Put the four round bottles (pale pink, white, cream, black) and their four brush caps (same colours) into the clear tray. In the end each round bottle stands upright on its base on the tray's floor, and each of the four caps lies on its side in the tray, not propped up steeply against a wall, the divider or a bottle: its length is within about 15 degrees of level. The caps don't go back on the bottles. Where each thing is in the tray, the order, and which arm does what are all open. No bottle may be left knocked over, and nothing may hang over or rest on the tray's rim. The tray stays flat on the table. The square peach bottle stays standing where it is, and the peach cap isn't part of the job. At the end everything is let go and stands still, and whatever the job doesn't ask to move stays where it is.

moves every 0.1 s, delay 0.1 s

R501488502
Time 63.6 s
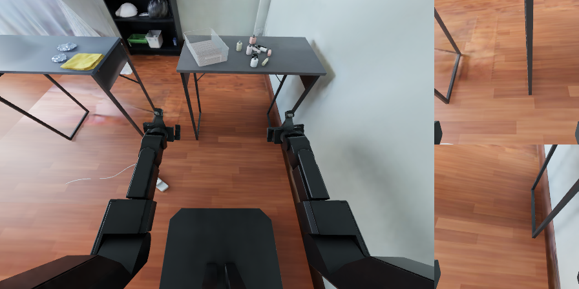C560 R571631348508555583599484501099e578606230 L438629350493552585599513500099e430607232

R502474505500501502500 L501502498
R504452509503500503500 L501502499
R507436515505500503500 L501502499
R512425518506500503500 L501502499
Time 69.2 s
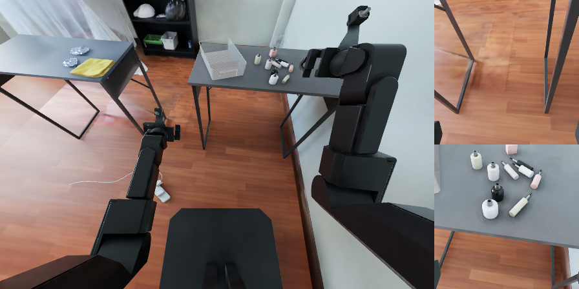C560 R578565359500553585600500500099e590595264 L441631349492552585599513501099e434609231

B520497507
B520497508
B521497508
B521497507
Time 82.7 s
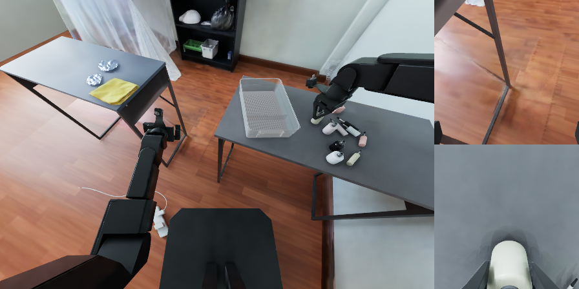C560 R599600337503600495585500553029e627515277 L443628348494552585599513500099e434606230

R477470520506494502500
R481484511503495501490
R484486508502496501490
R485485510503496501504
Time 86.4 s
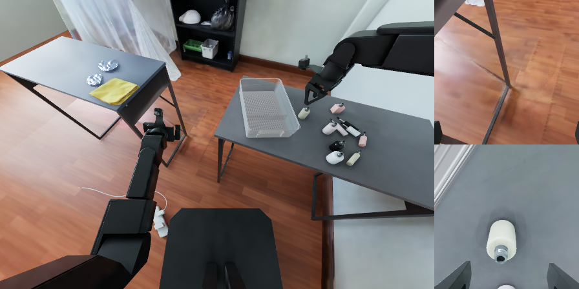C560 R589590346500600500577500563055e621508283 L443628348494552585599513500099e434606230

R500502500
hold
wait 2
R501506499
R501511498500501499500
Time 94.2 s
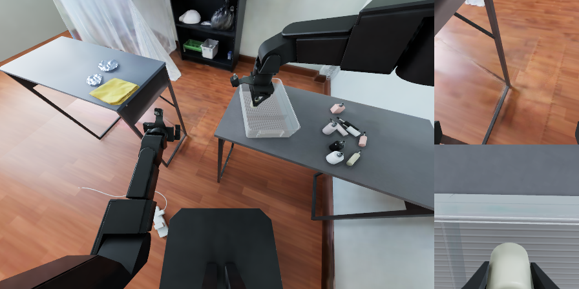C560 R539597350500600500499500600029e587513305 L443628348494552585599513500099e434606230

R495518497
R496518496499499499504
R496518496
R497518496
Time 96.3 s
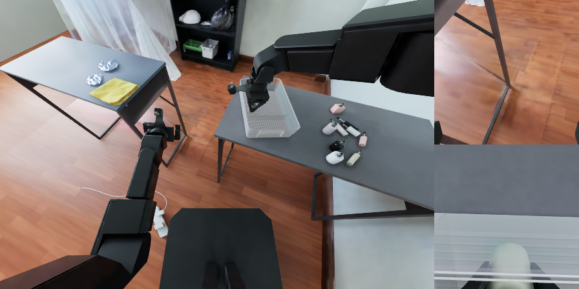C560 R537604350500600500498500600031e585517306 L443628348494552585599513500099e434606230

R502486501500500500511
R503473503
R515464503501504500500
R531459503503509500500
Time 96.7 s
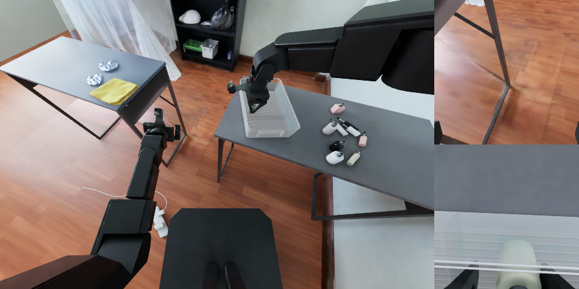C560 R537601348500600497499503600044e586516305 L442628348494552585599513500099e434606230

R542470498503512500500
R541481492501513501500
R521490492500506501500e525498487
R521491493501507500500e524498487
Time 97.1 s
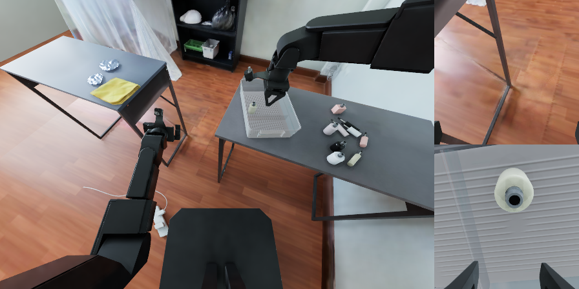C560 R551592347501600499515501599044e599509299 L443628348494552585599513500099e434606230

R524490493502512501500
R535491489501515501500
R538491490501516501500
R535491489501515501500
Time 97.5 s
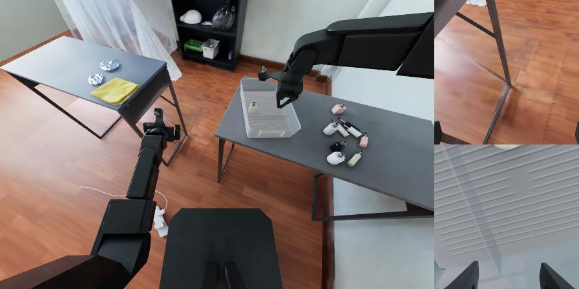C560 R560591344502600499530500595044e607509294 L443628348494552585599513500099e434606230

R533491489501515501500
R533491490502516501512
R534491491502516501512
R534491490501516501507
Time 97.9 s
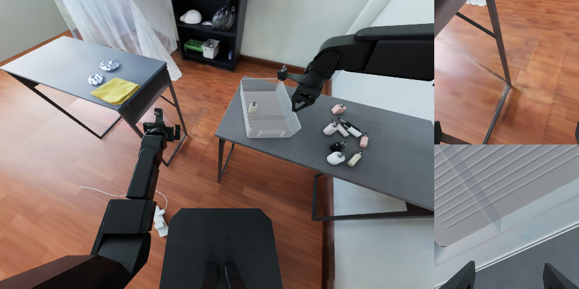C560 R575591339501600499554500584051e619509285 L443628348494552585599513500099e434606230

R535491491501516501500
R535492490502515501500
R536492490502515500500
R534493489501513500500
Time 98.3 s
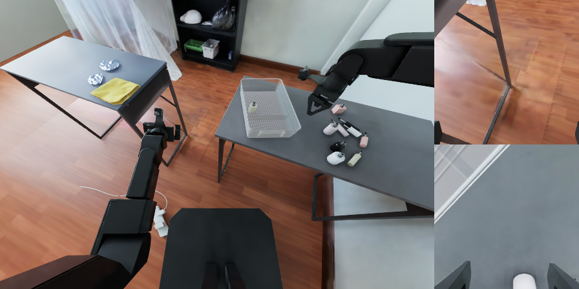C560 R589591334501600499572500569055e627509276 L443628348494552585599513500099e434606230

R529494492501511501500
R522494494501508501500
R519494496502506500500
R516495497502505500500
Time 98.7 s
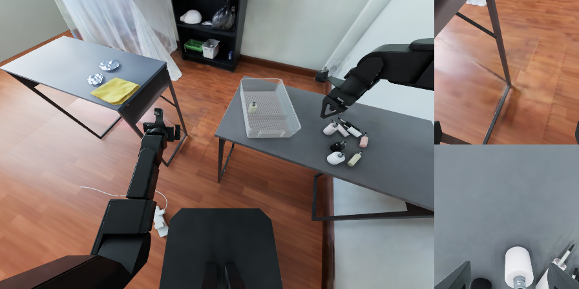C560 R600591331501600499581500559055e632509269 L443628348494552585599513500099e434606230

R514495497501504500500
R512495497501504500500
R511495499502504501500
R508494499
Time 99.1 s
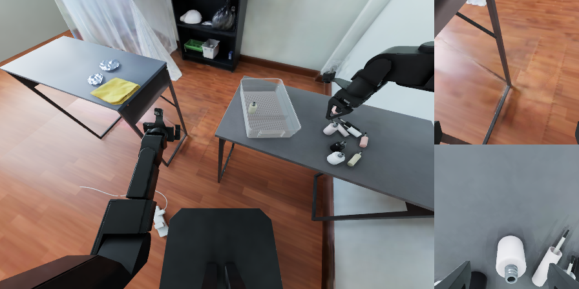C560 R604591329501600499583500555055e634508266 L443628348494552585599513500099e434606230

R508496498e502493495
R507497499501502500500e501493496
R510496499
R508495500501503500500
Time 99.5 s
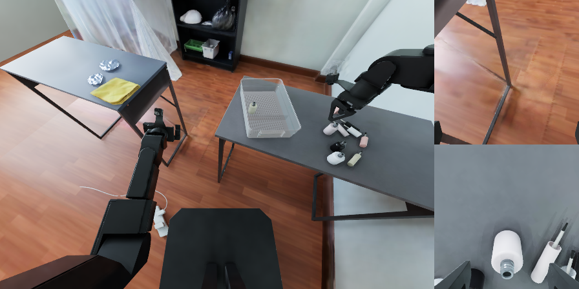C560 R606592328500600499584500554055e634507265 L443628348494552585599513500099e434606230

R508495500501503500500
R505495501
R504495501
R504495501
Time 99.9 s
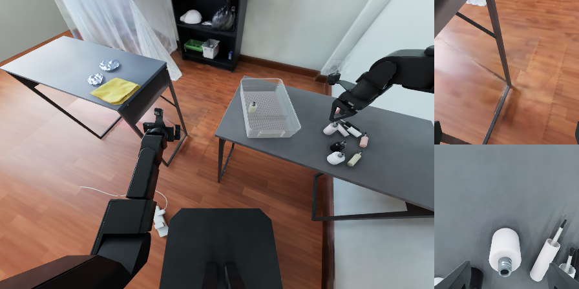C560 R607592328501600499585500553055e635507265 L443628348494552585599513500099e434606230

R504495501
R503495501
R501497501
hold
hold
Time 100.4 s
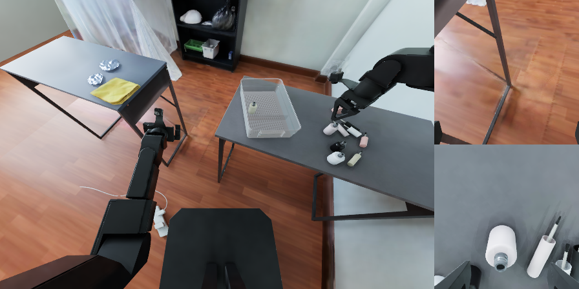C560 R608591328500600500586500552055e635507264 L443628348494552585599513500099e434606230

hold
R502507498
R503515494
R503523490
R502529487
R500530486
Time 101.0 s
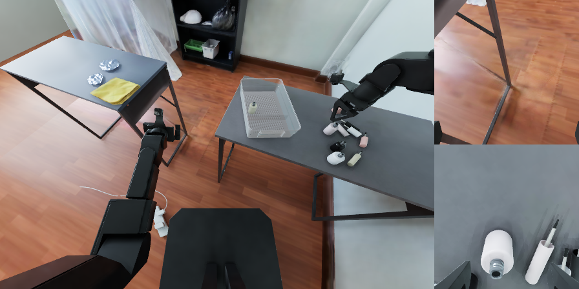C560 R608593328500600503586499551055e635507263 L443628348494552585599513500099e434606230

R499526487
R499521490
R498520490e501512500
R498517491e501512500
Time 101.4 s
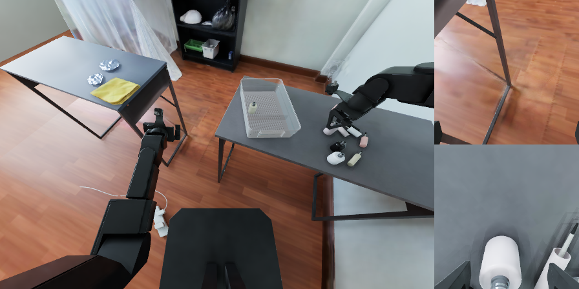C560 R609601325500600501586499551055e635510264 L443628348494552585599513500099e434606230

R497513494
R498506498501499501468
R498505499500499500468
R499505497499499500481
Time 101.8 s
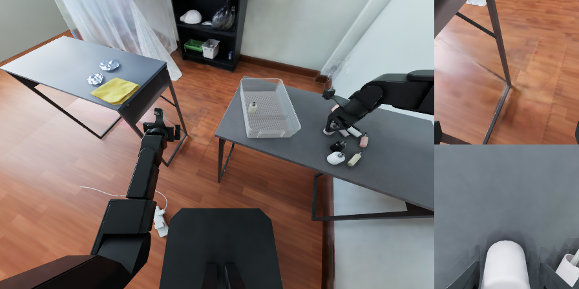C560 R609604324500600501586499551036e635512264 L443628348494552585599513500099e434606230

R498505497499499500494
R498505497499499500493
R498505498500499500493
R499493501
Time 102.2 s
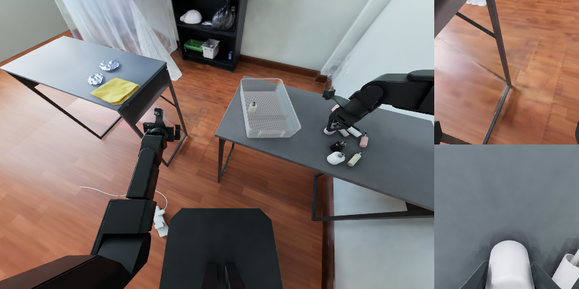C560 R609604324500600501586499552030e636512264 L443628348494552585599513500099e434606230

R499480504
R489466516501498501490
R480454528503496501490
R482465525504496501504
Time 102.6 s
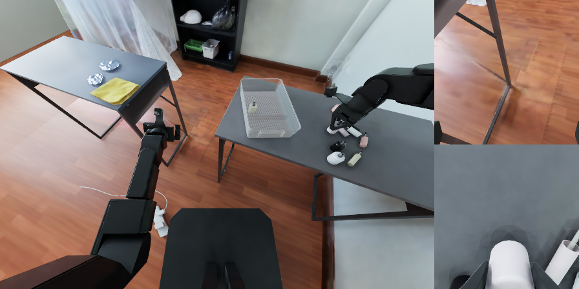C560 R609598324501600496585501552030e636511264 L443628348494552585599513500099e434606230

R485483517504496501500
R494495507502499501490
R496495505
R497495505501499500504
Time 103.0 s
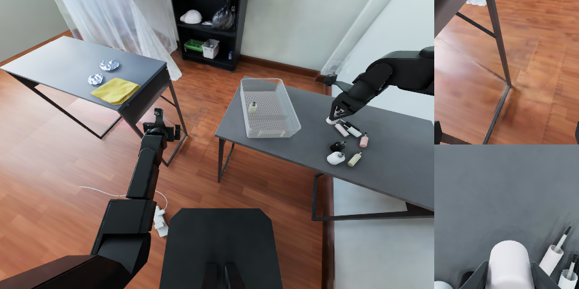C560 R605593328501600499584500555030e634509265 L443628348494552585599513500099e434606230

R497495505
R497495505501500501490
R497496505
R499498504501499500504
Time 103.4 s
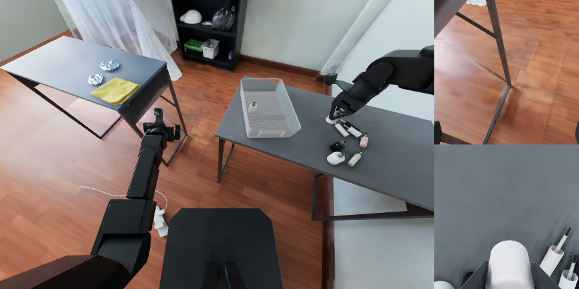C560 R605592328500600499584501555030e634509265 L443628348494552585599513500099e434606230

R499498503
R500499502500500500490
hold
R500500501501500500504
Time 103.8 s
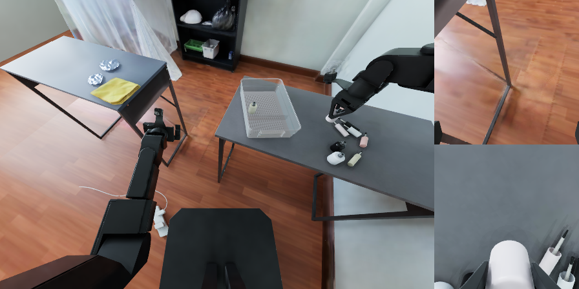C560 R604592329500600500583500555030e634509266 L443628348494552585599513500099e434606230

hold
R499500499500500500490
hold
R493493503500498500504
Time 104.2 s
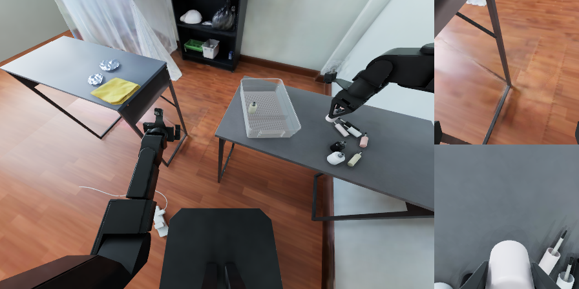C560 R604592329500600500583500555030e634508266 L443628348494552585599513500099e434606230

R486485507500496500500
R473485514501492500490
R464489517501489501490
R462496516500487500504
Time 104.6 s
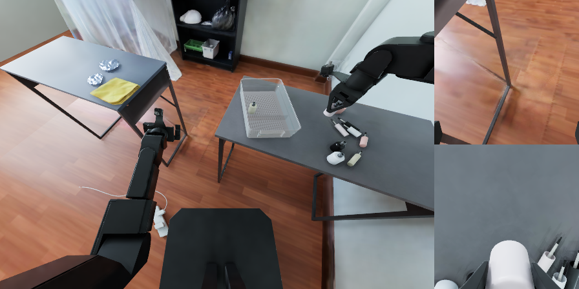C560 R601588332501600500581499559030e633507268 L443628348494552585599513500099e434606230

R466497517500487500500
R470498518500487500490
R471498519500487499490
R471499520500486499504
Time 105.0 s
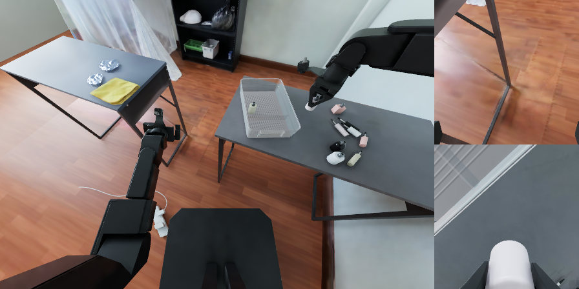C560 R585586338499600499567501575030e625507278 L443628348494552585599513500099e434606230

R469500520501486500500
R471500520501487499500
R471502518500486499490e470497524
R470503519500486499490e467498524
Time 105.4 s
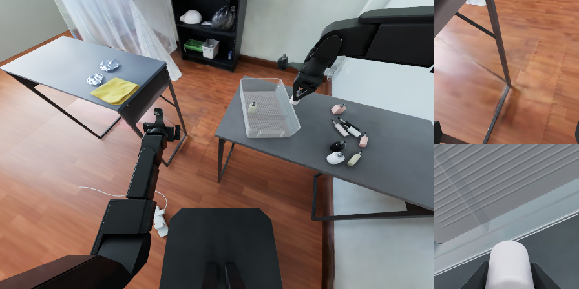C560 R570585346499600500546501589030e614507289 L443628348494552585599513500099e434606230

R473503519500486498504
R474505519500487498500
R475507519500488498500
R473510518500488499490
